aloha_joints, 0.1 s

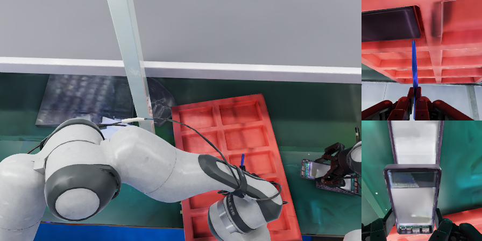R joints -106 30 74 -155 -12 153 79, 373 -452 66, 6 43 -90, -98 17 1, 65. L joints -36 45 -44 -111 102 104 40, 349 -192 108, 84 -2 -54, 1 100 -3, 8. Camera -27 -21 1130, 47 3 -88, 5 -100 -1
[-0.626, 0.779, -0.759, -1.935, 1.787, 1.821, 0.706, 0.09, -1.847, 0.529, 1.286, -2.714, -0.203, 2.677, 1.378, 0.72]

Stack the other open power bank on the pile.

[-0.630, 0.771, -0.762, -1.952, 1.771, 1.806, 0.696, 0.00, -1.880, 0.499, 1.278, -2.717, -0.227, 2.671, 1.344, 0.50]
